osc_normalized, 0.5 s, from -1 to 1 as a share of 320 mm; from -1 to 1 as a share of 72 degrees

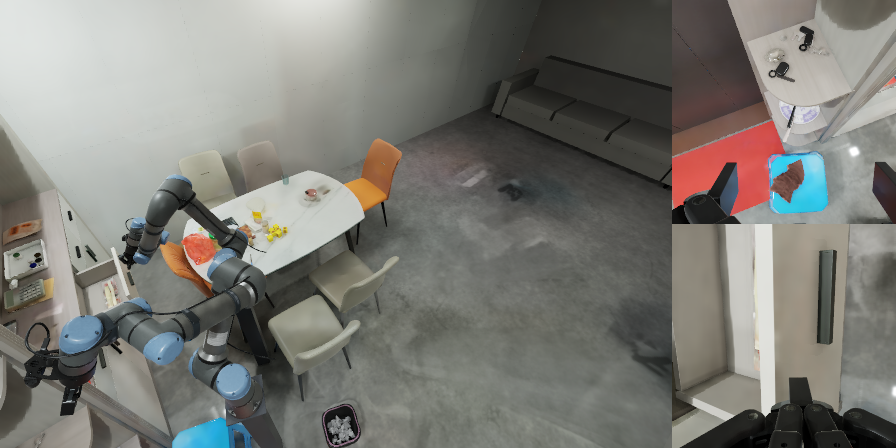R 563 -578 21, 51 18 -84, -79 -29 -54, 0. L 362 343 521, 50 1 -87, -2 -100 -2, 88. Camera -242 836 1470, -21 -68 -70, -96 29 0

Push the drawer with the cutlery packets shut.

[0.093, 0.035, -0.185, 0.032, -0.087, 0.001, 1.00, 0.000, 0.000, 0.000, 0.000, 0.000, 0.000, -1.00]
